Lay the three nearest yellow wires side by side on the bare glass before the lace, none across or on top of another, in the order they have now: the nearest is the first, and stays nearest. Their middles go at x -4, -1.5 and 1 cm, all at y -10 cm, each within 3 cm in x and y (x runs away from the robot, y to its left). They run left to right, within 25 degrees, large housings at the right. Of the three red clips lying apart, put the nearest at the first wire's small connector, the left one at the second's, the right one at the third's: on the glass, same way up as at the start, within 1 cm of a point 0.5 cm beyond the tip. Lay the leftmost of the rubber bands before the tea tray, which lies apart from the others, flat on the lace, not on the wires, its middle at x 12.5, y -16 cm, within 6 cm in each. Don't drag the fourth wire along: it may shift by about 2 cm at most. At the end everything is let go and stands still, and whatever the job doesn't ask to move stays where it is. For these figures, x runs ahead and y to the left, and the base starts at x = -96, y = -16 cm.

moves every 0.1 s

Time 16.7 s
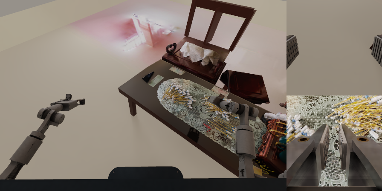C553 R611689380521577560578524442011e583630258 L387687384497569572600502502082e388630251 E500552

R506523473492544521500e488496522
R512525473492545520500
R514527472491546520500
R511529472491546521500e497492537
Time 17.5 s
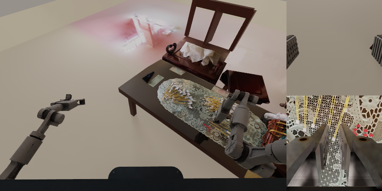C553 R619714357511599507448511415012e582624284 L387687384497569572600502502082e388630251 E500552

R506525491495527513500e535499518
R508520494496519508500
R504517497497512505500
R501512500499506502500e516501502
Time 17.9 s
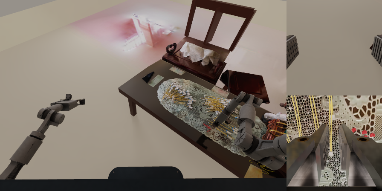C553 R621722355500600500427500431012e591623289 L387687384497569572600502502082e388630251 E500552

R500508501e515503496
R502506499
R501503499
hold
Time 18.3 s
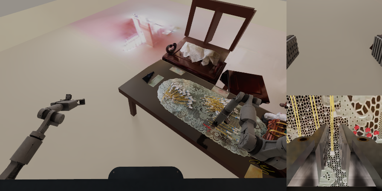C553 R621724355500600500427500431012e594623289 L387687384497569572600502502082e388630251 E500552

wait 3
R501503499
R501505499
R501507500
R501508500
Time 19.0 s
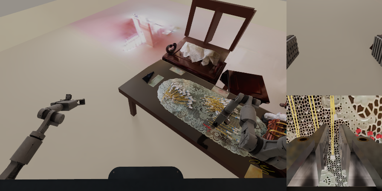C553 R621726355500600500427500432012e595623289 L387687384497569572600502502082e388630251 E500552

R501507499e510502498
R500506499e511502497
R502504500
R501502500
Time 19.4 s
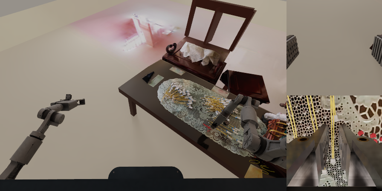C553 R621728355500600500427500432012e598623289 L387687384497569572600502502082e388630251 E500552

R500501500500500501494
R500501500500500501494
hold
hold
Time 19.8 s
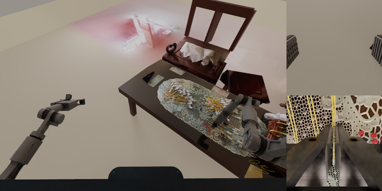C553 R622728355500600500427500432002e599623289 L387687384497569572600502502082e388630251 E500552

hold
hold
R499498499
R498496499
R497493498
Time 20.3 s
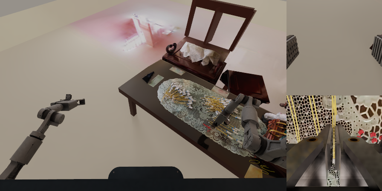C553 R621726355500600500427500432002e598624288 L387687384497569572600502502082e388630251 E500552

R495490497
R494489497e501505489
R494489496e503505488
R498495497
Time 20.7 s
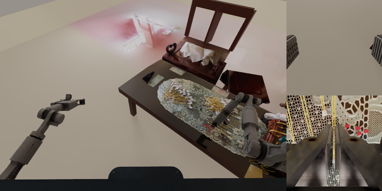C553 R618722353499600500427500431002e598625285 L387687384497569572600502502082e388630251 E500552

hold
hold
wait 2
R497500498500499500500
R494499496
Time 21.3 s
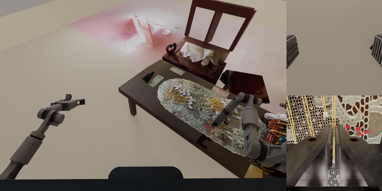C553 R619722353500600500427500431002e597626283 L387687384497569572600502502082e388630251 E500552

R482498489500498500500
R470498482500497500500
R458499473500496500500e485510464
R450500469500496500500e486510459
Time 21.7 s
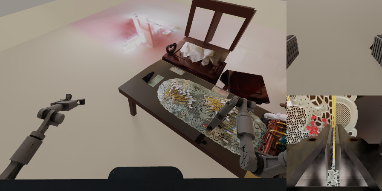C553 R605720345500600501430501428002e591628273 L387687384497569572600502502082e388630251 E500552

R452505468500496500500
R455508471500497500500
R465511478500497500500e496503477
R476513485e511503486
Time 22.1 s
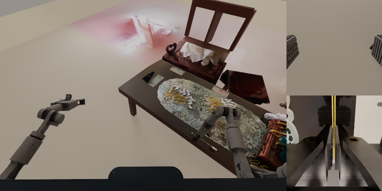C553 R586724334499600501434500425002e585630261 L387687384497569572600502502082e388630251 E500552

R491513492499498500500
R497511497
R500507500
R500504500e523502501
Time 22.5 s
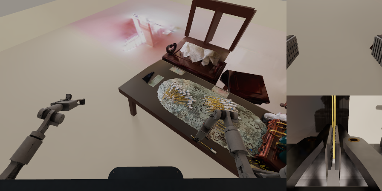C553 R585728332499600500434500425002e588630260 L387687384497569572600502502082e388630251 E500552

R500502500500500500519e529502501
R504502500500498499519
R502501500500499499514
Re506501500
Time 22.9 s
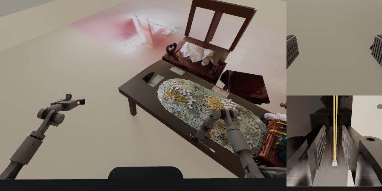C553 R586728333500600500435500424020e595631261 L387687384497569572600502502082e388630251 E500552

Re506501500
hold
hold
hold
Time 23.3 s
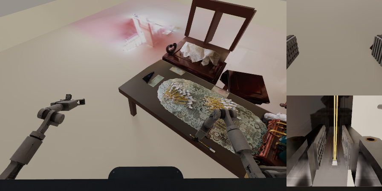C553 R586728333500600501435500424020e596631261 L387687384497569572600502502082e388630251 E500552

R500497501
R500494500
R505486500e520500499
R509479501e527500499
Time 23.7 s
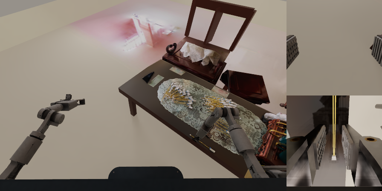C553 R586724332500600500435500424020e600631261 L387687384497569572600502502082e388630251 E500552

R526480502
R537483501
R551490501501499500500
R563497501
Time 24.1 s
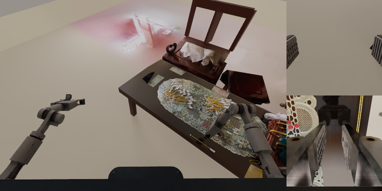C553 R603717333499600501436500423020e613630260 L387687384497569572600502502082e388630251 E500552

R569500500
R573500501500500499500
R568500501
R563500500499499499500
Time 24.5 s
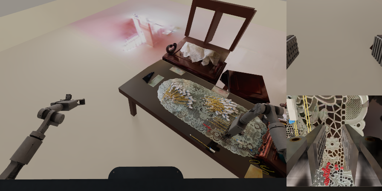C553 R632718334499600501437500422020e628626261 L387687384497569572600502502082e388630251 E500552

R550502500
R536503499e512495504
R522505500e504499503
R509509500
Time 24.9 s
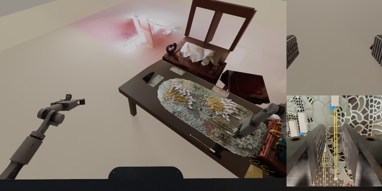C553 R647719334501600501437501422020e634624263 L387687384497569572600502502082e388630251 E500552

R503510500
R501509500
R500506500
R499503500
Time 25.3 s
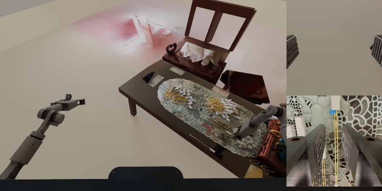C553 R647722334500600500437501423020e634624263 L387687384497569572600502502082e388630251 E500552

R500502500
hold
hold
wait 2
R499503499
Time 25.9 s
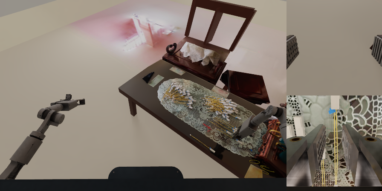C553 R647723334500600501437501422020e634624263 L387687384497569572600502502082e388630251 E500552

R498505499
R499508499500499500500
R499511499
R499509499
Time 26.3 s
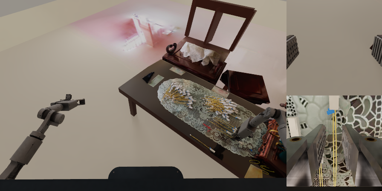C553 R647726333500600501437501422020e633624264 L387687384497569572600502502082e388630251 E500552

R499507500
R500505500
R500503500
R500501500500500500486
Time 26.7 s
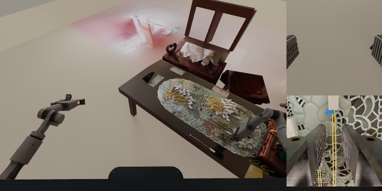C553 R647728333500600501437501422017e632624264 L387687384497569572600502502082e388630251 E500552

R500501500500500500486
R500501500500500500492
R500500500500500500505
hold
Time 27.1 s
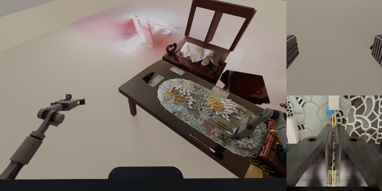C553 R647728333500600501437501422002e632624264 L387687384497569572600502502082e388630251 E500552

hold
R500498500
R500495500
R499490500
R498487500
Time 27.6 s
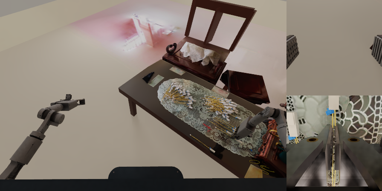C553 R645725334500600500438500422002e633624264 L387687384497569572600502502082e388630251 E500552

R496489499
R493492499
R496497499
hold
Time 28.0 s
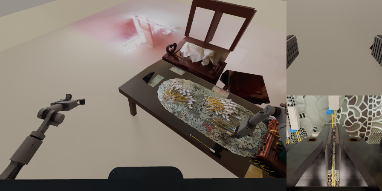C553 R644722334500600501438501422002e633625262 L387687384497569572600502502082e388630251 E500552

hold
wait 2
R496500499
R493499499
R478498496500501500500
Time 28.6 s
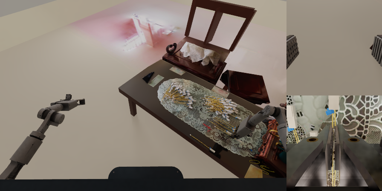C553 R642721333501600501437501422002e631625261 L387687384497569572600502502082e388630251 E500552

R465497493
R449498490500501501500
R441499489
R440504488501501500500
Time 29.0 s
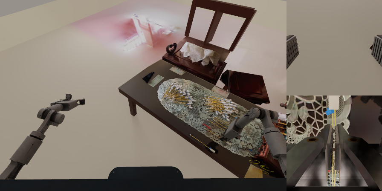C553 R621721329500600501436501423002e621629256 L387687384497569572600502502082e388630251 E500552

R444507489e461509487
R459510492
R471513495500501501500
R484513497
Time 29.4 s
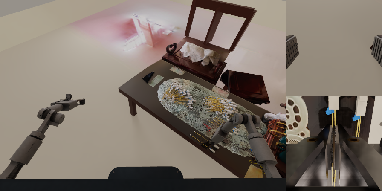C553 R605725325500600501435501424002e610631252 L387687384497569572600502502082e388630251 E500552

R494512499
R499508499e510499503
R499503500e513498503
R501502500500499500515
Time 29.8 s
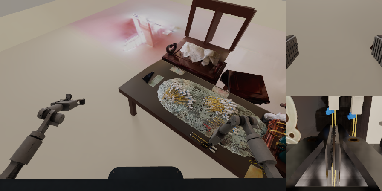C553 R604728324500600501435501424004e611631252 L387687384497569572600502502082e388630251 E500552

R501502500500500500515
R501501500500500500512
hold
hold
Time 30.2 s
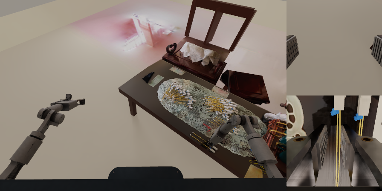C553 R605728325500600502435502424016e612631253 L387687384497569572600502502082e388630251 E500552

hold
R500497500
R500494500
R505486506
R510479510
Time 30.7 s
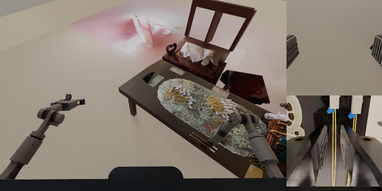C553 R605724325499600500435500424016e614630254 L387687384497569572600502502082e388630251 E500552

R524480522
R535482532
R544489540
R547496544
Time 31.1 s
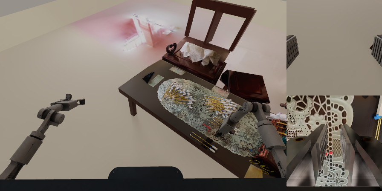C553 R620719339500600501435500424016e621627265 L387687384497569572600502502082e388630251 E500552

R542501536
R535501532
R522505520
R510507511
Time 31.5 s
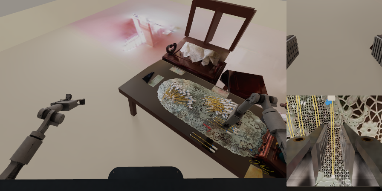C553 R633719351500600501435501424016e627623278 L387687384497569572600502502082e388630251 E500552

R503508505
R501509501
R500506500
R500503500
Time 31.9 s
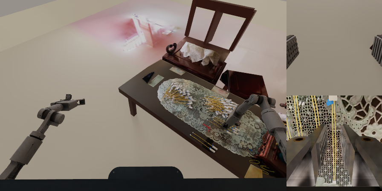C553 R634722351500600501435501424016e626622279 L387687384497569572600502502082e388630251 E500552

hold
hold
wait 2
R499503500499500500500
R498506501
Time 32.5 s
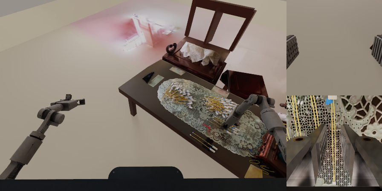C553 R634723351500600501435500424016e626622280 L387687384497569572600502502082e388630251 E500552

R499508501
R499510500
R499509500
R499507499
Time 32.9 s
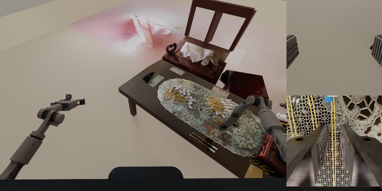C553 R633727351500600501435500424016e625622282 L387687384497569572600502502082e388630251 E500552

R500504499
R500503500
R500502500500500500490
R500501500500500500490
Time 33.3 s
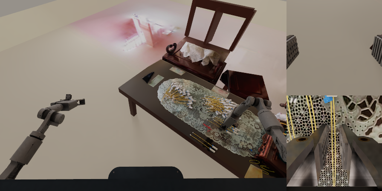C553 R633728351500600501435500424006e625622282 L387687384497569572600502502082e388630251 E500552

R500500500500500500493
R500500500500500500506
hold
hold
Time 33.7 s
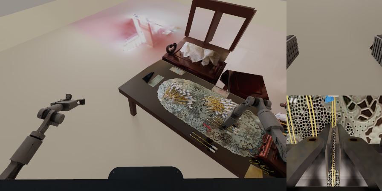C553 R633728351500600501435500424002e625622282 L387687384497569572600502502082e388630251 E500552

hold
R500498500
R500495500
R499490500
R498487499
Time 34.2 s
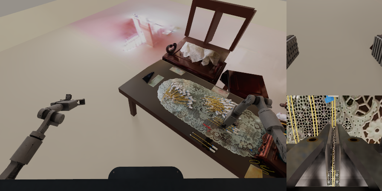C553 R632724352500600501435500424002e625622281 L387687384497569572600502502082e388630251 E500552

R496490497
R495493496
R497497498
hold
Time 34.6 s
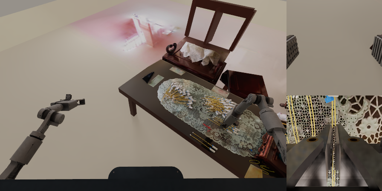C553 R631722351500600501435500424002e625623279 L387687384497569572600502502082e388630251 E500552

hold
hold
R497499497
R493499494
R479499484
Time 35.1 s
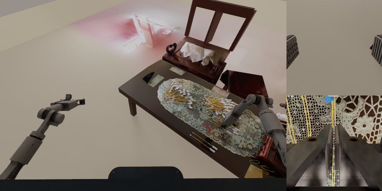C553 R629721349500600501435501424002e624624276 L387687384497569572600502502082e388630251 E500552

R466497475
R458500468
R456503467
R463509472
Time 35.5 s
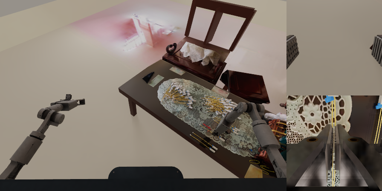C553 R612721336500600501435501424002e617629264 L387687384497569572600502502082e388630251 E500552

R473514480
R485514489
R495513496
R499509499
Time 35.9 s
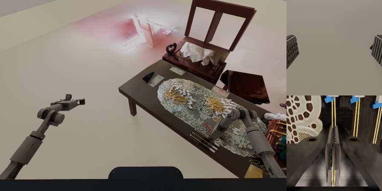C553 R606727331500600500435500424002e613630260 L387687384497569572600502502082e388630251 E500552

R500505500
R500503501500500500517
R500502500500500500517
R499501500500500500512
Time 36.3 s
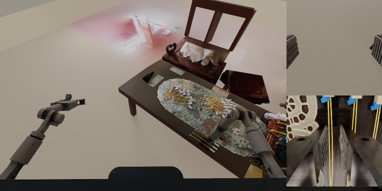C553 R606728331499600499434499424015e613630260 L387687384497569572600502502082e388630251 E500552

R500501501500500500505
hold
hold
hold
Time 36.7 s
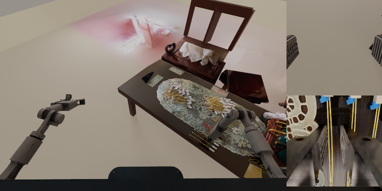C553 R605728331499600500434499425015e613630260 L387687384497569572600502502082e388630251 E500552

hold
B500500506
hold
hold
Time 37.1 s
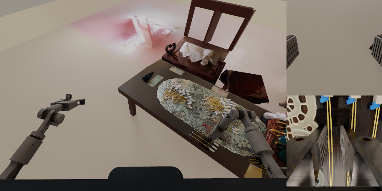C553 R605728331499600499434499425015e613630260 L387687384497569572600502502082e388630251 E500552

hold
hold
hold
hold
